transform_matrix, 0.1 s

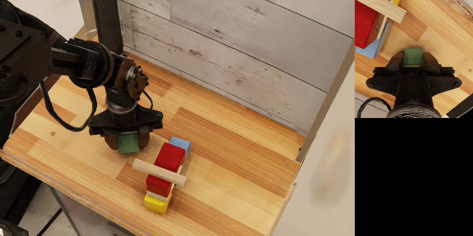R 272 25 29, 0 0 -100, -57 82 0, 29. Camera 17 -193 645, 44 24 -86, 48 -88 0
matrix: -0.822 -0.570 -0.002 0.272 -0.570 0.822 0.004 0.025 0.000 0.005 -1.000 0.029; gripper: 0.029

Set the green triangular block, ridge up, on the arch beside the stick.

matrix: -0.819 -0.573 0.023 0.276 -0.573 0.820 0.007 0.018 -0.022 -0.008 -1.000 0.075; gripper: 0.022
